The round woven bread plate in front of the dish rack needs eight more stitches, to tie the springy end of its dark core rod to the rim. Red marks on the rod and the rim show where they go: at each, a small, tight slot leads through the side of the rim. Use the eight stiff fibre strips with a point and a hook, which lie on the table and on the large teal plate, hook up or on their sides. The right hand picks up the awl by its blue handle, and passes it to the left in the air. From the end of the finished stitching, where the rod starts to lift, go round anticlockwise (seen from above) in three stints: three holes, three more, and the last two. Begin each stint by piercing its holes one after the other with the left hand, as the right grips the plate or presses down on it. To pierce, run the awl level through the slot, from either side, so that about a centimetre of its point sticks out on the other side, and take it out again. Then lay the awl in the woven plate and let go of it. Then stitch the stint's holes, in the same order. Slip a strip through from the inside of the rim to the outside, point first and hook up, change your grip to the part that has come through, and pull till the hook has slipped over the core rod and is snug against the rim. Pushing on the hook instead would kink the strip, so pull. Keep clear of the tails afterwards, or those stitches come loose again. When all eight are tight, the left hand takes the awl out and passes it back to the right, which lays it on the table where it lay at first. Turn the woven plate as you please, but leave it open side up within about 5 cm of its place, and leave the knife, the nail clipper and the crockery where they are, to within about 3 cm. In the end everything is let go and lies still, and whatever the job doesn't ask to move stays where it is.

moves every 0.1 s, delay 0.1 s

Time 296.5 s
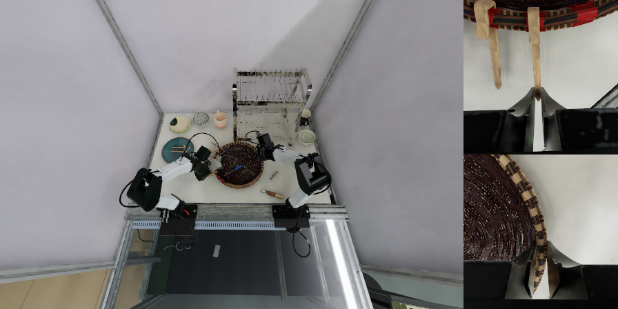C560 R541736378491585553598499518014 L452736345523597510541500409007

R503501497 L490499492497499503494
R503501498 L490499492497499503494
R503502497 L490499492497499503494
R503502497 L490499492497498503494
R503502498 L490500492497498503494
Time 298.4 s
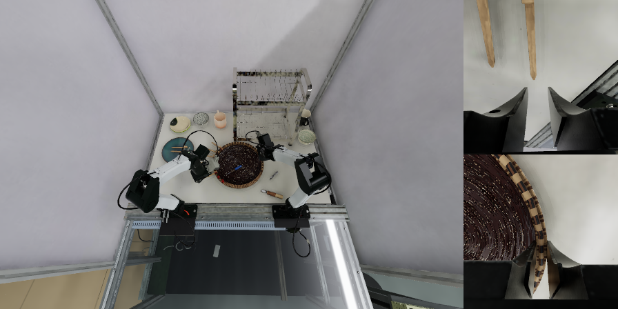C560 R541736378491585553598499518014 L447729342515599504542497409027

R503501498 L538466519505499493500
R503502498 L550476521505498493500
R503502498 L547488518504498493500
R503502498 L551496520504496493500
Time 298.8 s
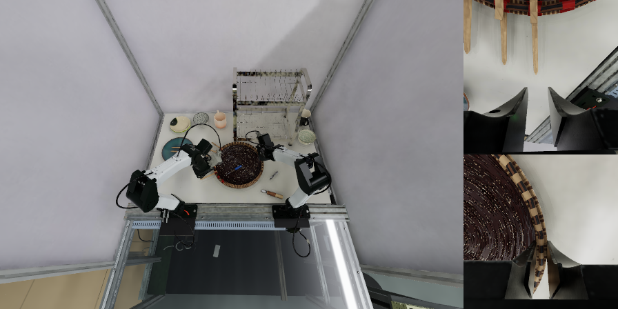C560 R541736378491585553598499518014 L454721344516599505542498409027

R503501498 L554498523505494492500
R503502498 L560497528507494491500
R503501498 L568497532509494489505
R503502497 L570498532509494488505
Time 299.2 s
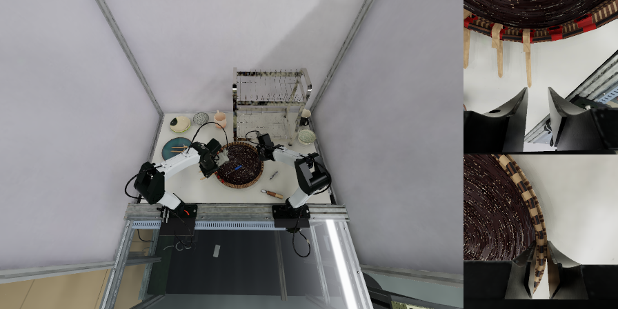C560 R541736378491585553598499518014 L463723346515599505546497411028

R503502497 L568497532509494488500
R503501498 L570497532509494487500
R503501498 L570497530509494487500
R503501498 L568497529509494487500
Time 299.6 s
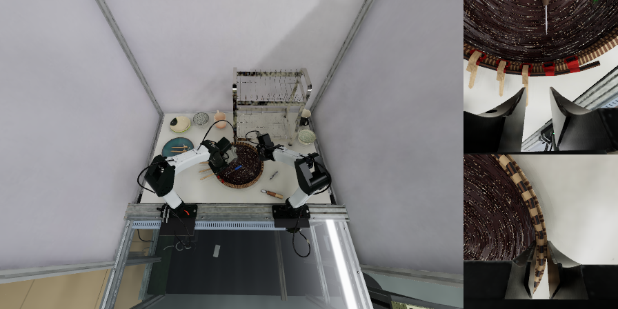C560 R541736378491585553598499518014 L476724350516598508550499414032

R503501498 L558497524508495488500
R503501498 L553496522507496489505
R503502498 L549495521507497489505
R503502498 L549495521507497489500
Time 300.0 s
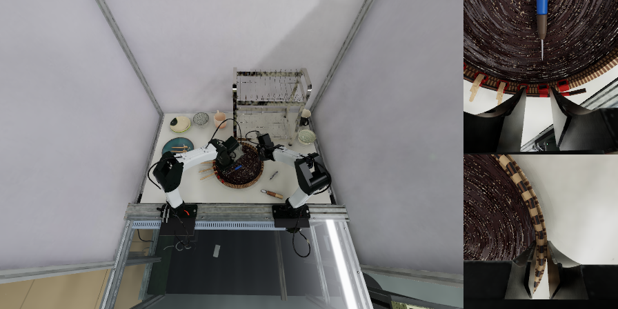C560 R541736378491585553598499518014 L483725353518598511554500416034

R503501498 L547496518506498489500
R503501498 L544496517506498490500
R503502498 L543495516506499490500
R503501498 L542495516507499490500
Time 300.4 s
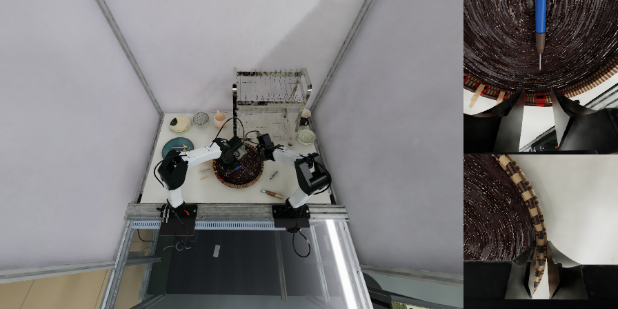C560 R541736378491585553598499518014 L489726355518598512556500417036

R503501498 L540495515506500490500
R503501498 L540495515506500490500
R503502498 L539495515506500490500
R503502498 L537495513506500490500
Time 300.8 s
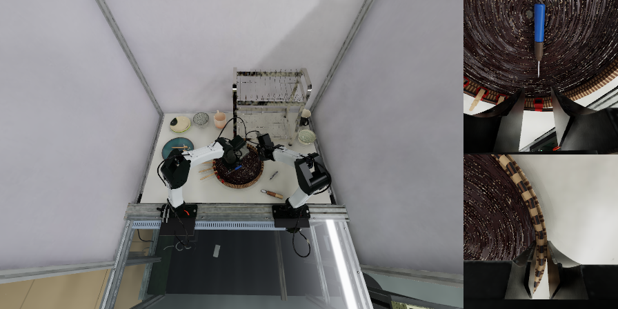C560 R541736378491585553598499518014 L491726356518597513557500418036

R503501498 L534495512506500490500
R503501498 L533495512506501490500
R503502498 L532495512506501490500
R503501498 L532495512506501490500
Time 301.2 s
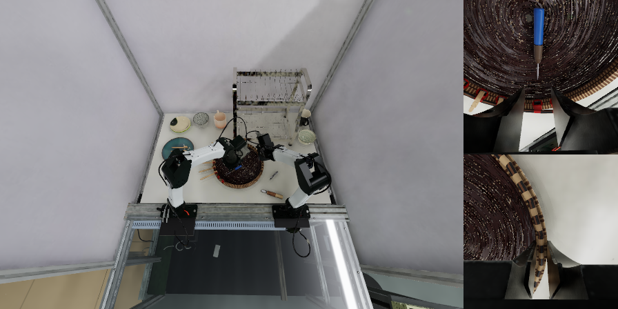C560 R541736378491585553598499518014 L492726356519597513557500418036

R503501498 L532495512505501490500
R503501498 L529495511505501491500
R503502498 L523496510504501492500
R503501498 L514497506503500494500
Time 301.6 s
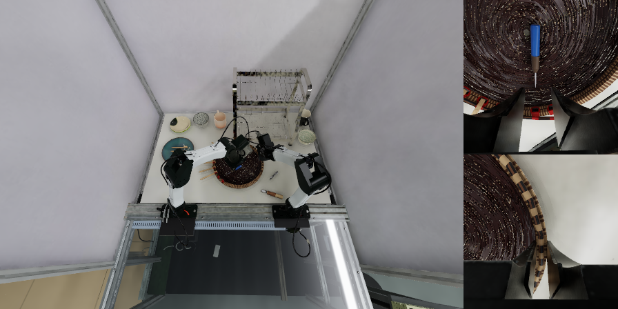C560 R541736378491585553598499518014 L498725358524596517557500418036

R503502498 L508498504501500496500
R503501498 L504499502
R503502498
R503502498
